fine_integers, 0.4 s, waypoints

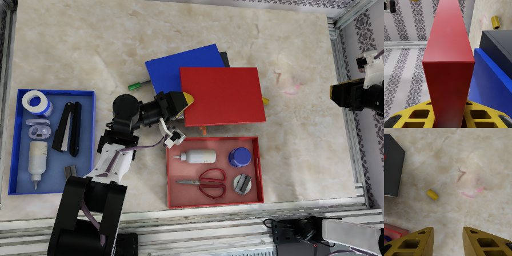R 380 -305 267, 53 20 -82, 26 -96 -7, 24. L 373 69 175, 33 -94 -6, -2 6 -100, 13. Camera 153 202 860, 20 -19 -96, -5 -98 19
37977,-30511,26662,-28482,-3511,-8725,2422,37301,6937,17511,-3657,21037,-19816,1289

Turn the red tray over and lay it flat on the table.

34258,-32289,27739,-29124,-4020,-9145,2432,34592,-63,19900,-2605,21847,-20014,0
